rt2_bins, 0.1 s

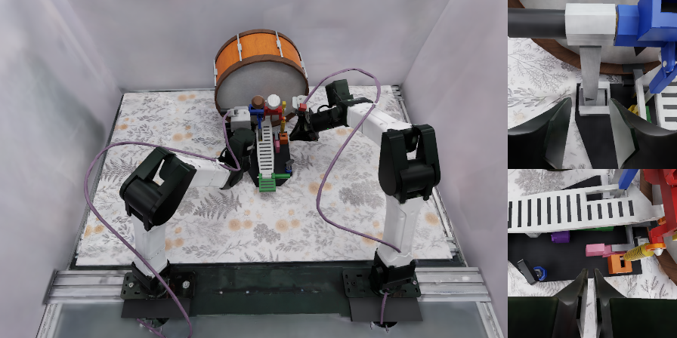R 442 -87 105, 9 87 -49, 99 -5 9, 5. L 463 83 98, 97 5 -24, 5 -100 0, 41. Camera -126 23 853, 51 2 -86, 0 -100 -2

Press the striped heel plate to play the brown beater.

0 128 128 128 128 128 128 241 132 128 127 128 128 128 134
